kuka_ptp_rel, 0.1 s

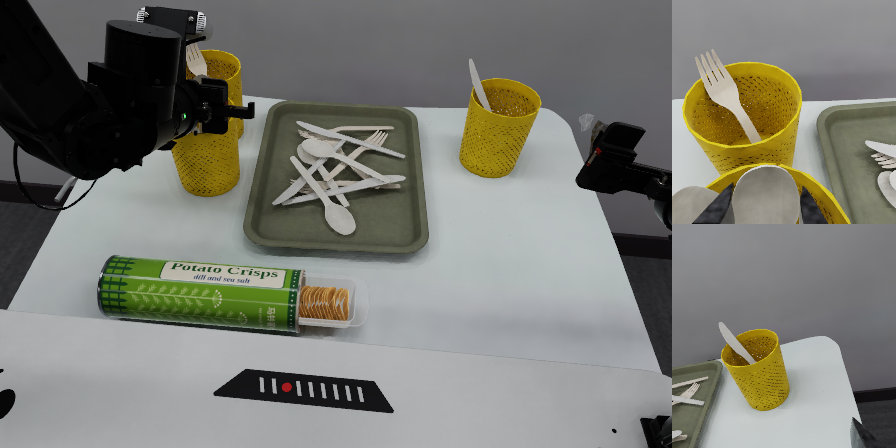R joints 3 1 -1 -7 0 12, 242 -293 202, 98 5 -18, 1 -98 -22, 88. L joints -26 102 28 52 -20 -8, 393 163 128, 91 -10 -39, -10 -99 0, 30. Camera -166 -13 507, 68 0 -73, 4 -100 3

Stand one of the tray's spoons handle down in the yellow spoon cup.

L: PTP_REL {A1 0.14, A2 -0.30, A3 -0.09, A4 -0.32, A5 0.31, A6 0.13}
L: GRIP(42.3)
